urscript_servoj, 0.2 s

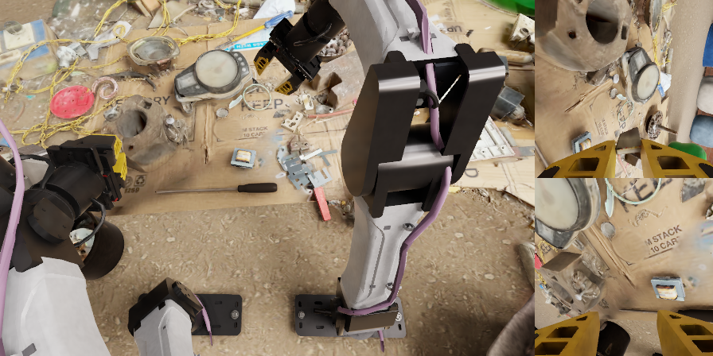R joints 8 122 118 -78 -32 39, 422 -6 168, 5 54 -84, -48 -73 -49, 38. L joints 42 47 42 -39 36 -60, 241 238 205, 83 -4 -56, 56 -4 83, 15. Camera 38 -9 573, 39 2 -92, 1 -100 -2
servoj([0.1355, 2.1292, 2.0545, -1.3624, -0.5610, 0.6786]) # right
rq_move(153) # right
servoj([0.7397, 0.8151, 0.7410, -0.6869, 0.6243, -1.0455]) # left
rq_move(213) # left

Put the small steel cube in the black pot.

servoj([0.1219, 2.1784, 2.1190, -1.3956, -0.4450, 0.5667]) # right
servoj([0.8446, 0.8030, 0.7578, -0.8125, 0.4722, -0.8105]) # left
rq_move(231) # left
